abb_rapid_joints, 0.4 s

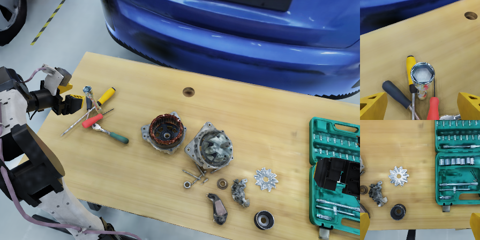R joints -12 77 97 -84 -5 -12, 274 -276 314, 44 -1 -90, 1 -100 2, 94. L joints 49 119 99 -51 54 67, 397 492 171, 74 -38 -56, -45 -89 0, 66. Camera 47 37 824, 46 12 -88, 26 -97 0
T_ROB_R: MoveAbsJ [-12.4,77.2,96.9,-83.9,-4.6,-11.7], vmax, fine, tool0;
T_ROB_R: g_MoveTo 94.0;
T_ROB_L: MoveAbsJ [49.4,119.3,99.0,-51.0,53.9,66.9], vmax, fine, tool0;
T_ROB_L: g_MoveTo 65.9;

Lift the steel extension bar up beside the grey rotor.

T_ROB_L: MoveAbsJ [45.8,121.5,97.2,-43.4,53.4,61.5], vmax, fine, tool0;
T_ROB_L: g_MoveTo 65.1;
